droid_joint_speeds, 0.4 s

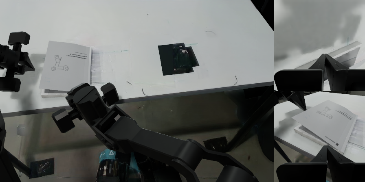R joints 57 118 81 11 14 6, 357 220 42, 68 60 -41, 67 -75 1, 0. L joints 27 125 119 -71 24 -63, 453 403 41, 38 -26 -89, 92 1 39, 0. Camera -13 18 622, 58 4 -81, 9 -100 2

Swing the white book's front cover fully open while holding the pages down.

[0.09, 0.15, 0.20, -0.06, 0.10, 0.00, 1.00, 0.00, 0.00, 0.00, 0.00, 0.00, 0.00, 1.00]
